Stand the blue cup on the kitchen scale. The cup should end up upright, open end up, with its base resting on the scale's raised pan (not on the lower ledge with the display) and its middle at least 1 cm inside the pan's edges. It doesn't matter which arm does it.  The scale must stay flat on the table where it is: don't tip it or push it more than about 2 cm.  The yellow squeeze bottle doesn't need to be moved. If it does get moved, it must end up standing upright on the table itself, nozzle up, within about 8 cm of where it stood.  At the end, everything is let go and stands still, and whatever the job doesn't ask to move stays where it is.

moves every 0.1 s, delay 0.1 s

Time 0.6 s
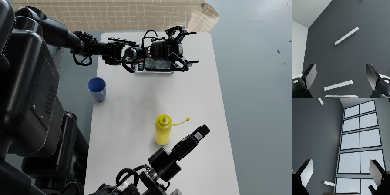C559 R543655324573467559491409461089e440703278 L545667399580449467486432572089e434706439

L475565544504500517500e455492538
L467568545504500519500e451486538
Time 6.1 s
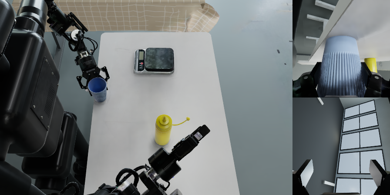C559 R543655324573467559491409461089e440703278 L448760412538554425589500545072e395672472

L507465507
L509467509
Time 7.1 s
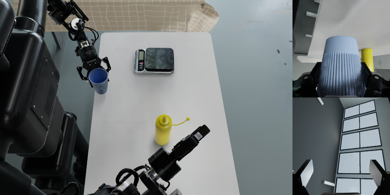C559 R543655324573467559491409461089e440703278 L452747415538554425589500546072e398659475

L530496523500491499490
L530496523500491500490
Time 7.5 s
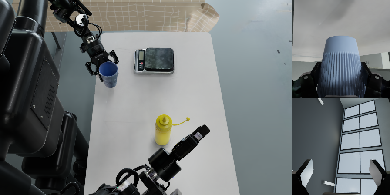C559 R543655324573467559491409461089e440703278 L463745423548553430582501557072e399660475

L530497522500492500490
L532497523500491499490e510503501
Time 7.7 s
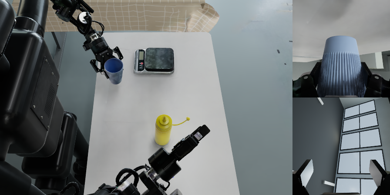C559 R543655324573467559491409461089e440703278 L469745428552554434579500562072e400660475

L531497522500491499490e510503501
L530498522501492499490
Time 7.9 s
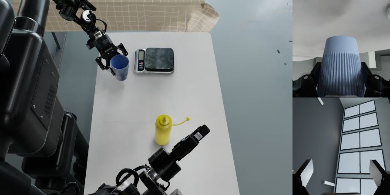C559 R543655324573467559491409461089e440703278 L475744432557553437574500567072e402661475

L531498522500491499490
L531497521500491499490
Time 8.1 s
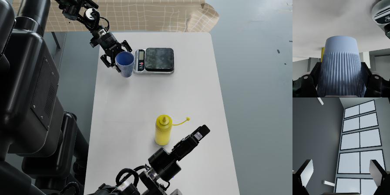C559 R543655324573467559491409461089e440703278 L481744437560554441570500571072e403662475

L531497521500491499490
L532497522500490499490
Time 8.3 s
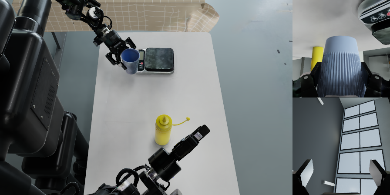C559 R543655324573467559491409461089e440703278 L487744442564554445565500576072e404664475

L531498521500490500490
L531498521500489499490
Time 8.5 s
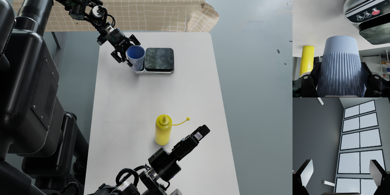C559 R543655324573467559491409461089e440703278 L493744446568554450560500580072e405666474

L532498522499487499490
L530499520499488499490e511507498
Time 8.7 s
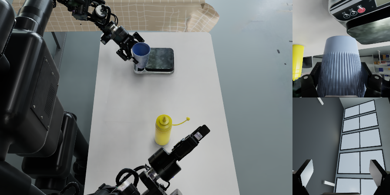C559 R543655324573467559491409461089e440703278 L499744451572554456552500585072e407668474

L530499520500487499490e511507498
L530501521500485500490
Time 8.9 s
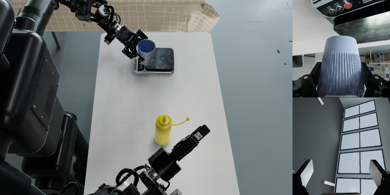C559 R543655324573467559491409461089e440703278 L505744455576554463544500590072e409670474

L521500513499489499490
L518500510499488499490
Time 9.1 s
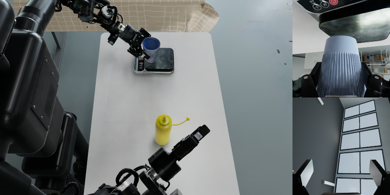C559 R543655324573467559491409461089e440703278 L510744459579554471535500594072e410671473

L518503512500486500490
L513501505499491499490
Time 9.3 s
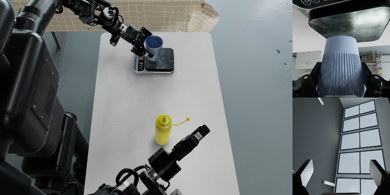C559 R543655324573467559491409461089e440703278 L513745463581554479526499597072e411673473

L511502504499489499490
L511505506500485499490
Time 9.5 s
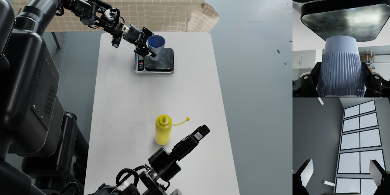C559 R543655324573467559491409461089e440703278 L516745464583554485518499598072e411675472

L507503500499490499490
L504505498499495500490
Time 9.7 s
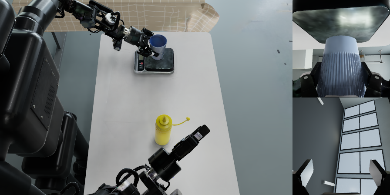C559 R543655324573467559491409461089e440703278 L518746466585553493509499600072e411677472

L503507501499496500490
L503507500499496500490
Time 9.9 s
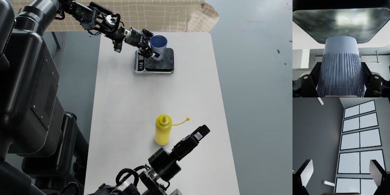C559 R543655324573467559491409461089e440703278 L518747466585553496505500600072e411678471

L503507501500496500490
L503507500500496500490
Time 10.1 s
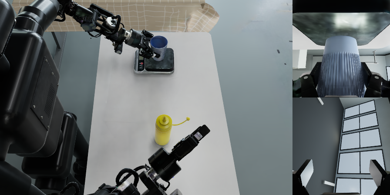C559 R543655324573467559491409461089e440703278 L519749466585553499501500600072e412680470

L502508500500497500490
L501505499
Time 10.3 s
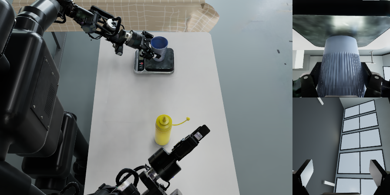C559 R543655324573467559491409461089e440703278 L519750467585553501499500600072e412681470

L501502499
hold
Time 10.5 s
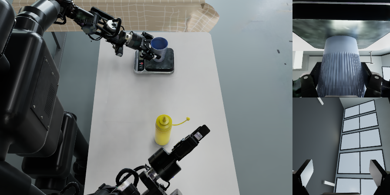C559 R543655324573467559491409461089e440703278 L519751467585553501498500600072e412682469

hold
hold
L500500499500499500517
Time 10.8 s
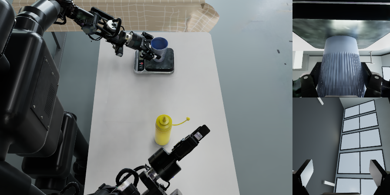C559 R543655324573467559491409461089e440703278 L519751466585553501498500600072e412682469

L499500500500499500517
L484498498500500500515
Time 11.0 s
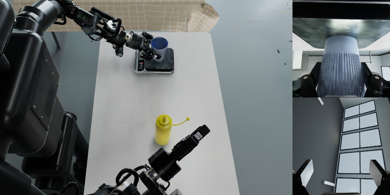C559 R543655324573467559491409461089e440703278 L519751467585553502498499600078e412682470

L469495500
L471496502
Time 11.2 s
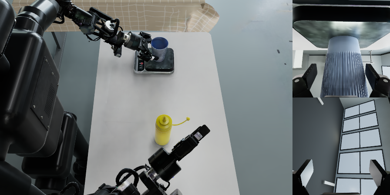C559 R543655324573467559491409461089e440703278 L514750465585552502498500600087e409679471

L473493502
L473488501
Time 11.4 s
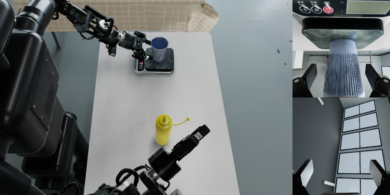C559 R543655324573467559491409461089e440703278 L510749466585553502498500600087e406676472

L473489502
L483494502
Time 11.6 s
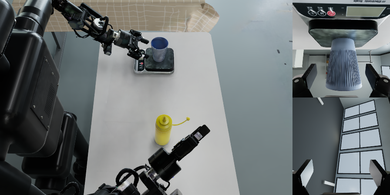C559 R543655324573467559491409461089e440703278 L505746465585552502498500600087e403672473

L486482502
L484466501
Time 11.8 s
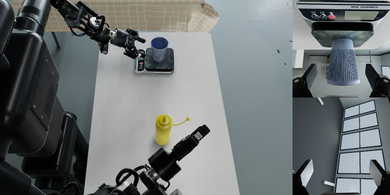C559 R543655324573467559491409461089e440703278 L502744466585553502498500600087e402667474

L489476501
L494495500
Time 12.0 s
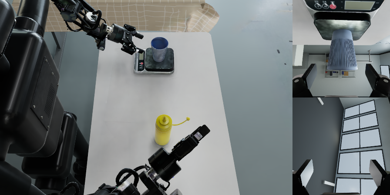C559 R543655324573467559491409461089e440703278 L499738466585552502498500600087e401660475

L498501501
hold
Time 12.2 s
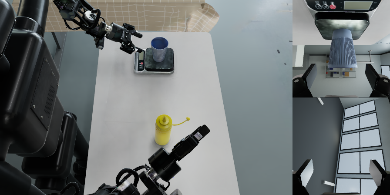C559 R543655324573467559491409461089e440703278 L498737466585553502498500600087e401658475

hold
hold
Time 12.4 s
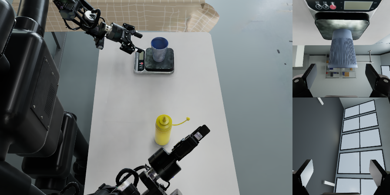C559 R543655324573467559491409461089e440703278 L498737466585553502498500600087e401658475

hold
hold
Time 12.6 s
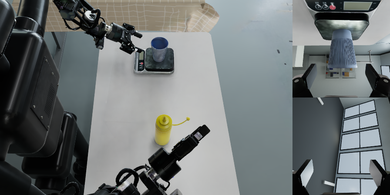C559 R543655324573467559491409461089e440703278 L498737466585553502498499600087e401658475

hold
hold
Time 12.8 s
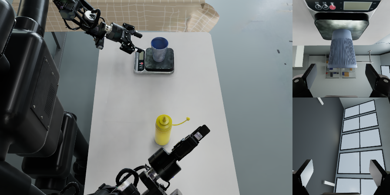C559 R543655324573467559491409461089e440703278 L498737466585553502498499600087e401658475

hold
hold
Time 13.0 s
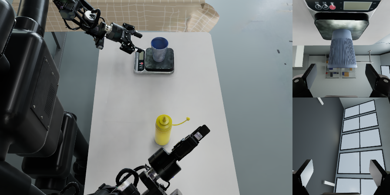C559 R543655324573467559491409461089e440703278 L498737466585553502498499600087e401658475

hold
hold
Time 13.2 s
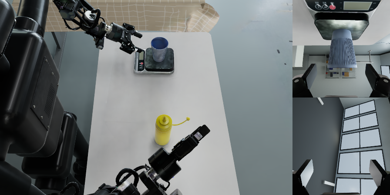C559 R543655324573467559491409461089e440703278 L498737466585553502498499600087e401658475

hold
hold
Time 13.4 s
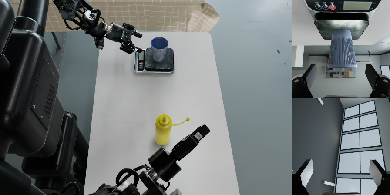C559 R543655324573467559491409461089e440703278 L498737466585553502498499600087e401658475

done
